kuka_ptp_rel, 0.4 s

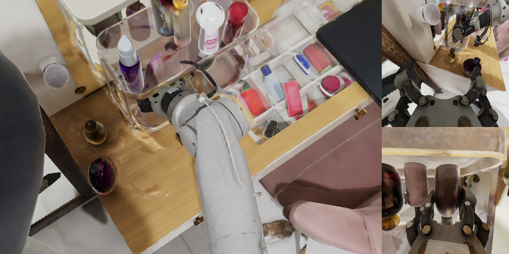R joints -49 -89 45 -54 106 29 -21, 497 133 74, 34 76 -55, -91 41 0, 57. L joints 138 -83 -90 -115 86 -6 19, 257 232 127, 96 -15 -24, -15 -99 3, 121. Camera 147 -145 953, 32 16 -93, 45 -89 0

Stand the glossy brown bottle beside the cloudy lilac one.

R: PTP_REL {A1 1.29, A2 -1.89, A3 -0.52, A4 3.72, A5 -0.85, A6 -0.28, A7 1.86}
R: GRIP(16.7)
